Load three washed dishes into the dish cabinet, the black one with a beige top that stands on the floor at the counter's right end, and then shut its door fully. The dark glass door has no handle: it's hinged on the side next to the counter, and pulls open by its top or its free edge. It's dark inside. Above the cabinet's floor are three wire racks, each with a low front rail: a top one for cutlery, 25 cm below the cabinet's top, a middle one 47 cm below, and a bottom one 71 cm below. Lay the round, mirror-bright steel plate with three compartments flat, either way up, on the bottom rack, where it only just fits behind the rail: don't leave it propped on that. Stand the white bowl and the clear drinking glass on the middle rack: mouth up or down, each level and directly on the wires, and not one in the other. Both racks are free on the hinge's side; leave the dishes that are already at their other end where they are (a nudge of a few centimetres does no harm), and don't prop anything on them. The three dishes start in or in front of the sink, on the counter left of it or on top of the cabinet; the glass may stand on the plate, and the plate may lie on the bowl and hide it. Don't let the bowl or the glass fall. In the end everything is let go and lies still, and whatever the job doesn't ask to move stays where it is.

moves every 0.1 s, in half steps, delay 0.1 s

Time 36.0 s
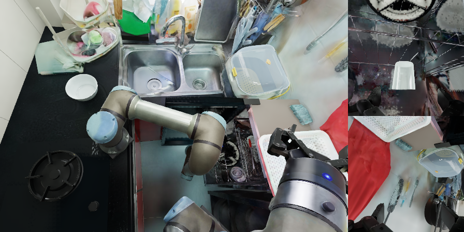C566 R586575275567534566426532559087 L626761312588541522476500597088

L360466474498526504500
L358456473495518515500
L360448474490512525500
L362432474484502539491
L365426477482496546491
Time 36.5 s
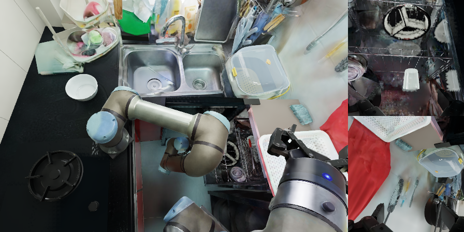C566 R586575275567534566426532559087 L593751306583555508489503599088

L371416480479488552487
L375416485479482552495
L384416487480478546492
L392420488481476542495
L403424492481476536493
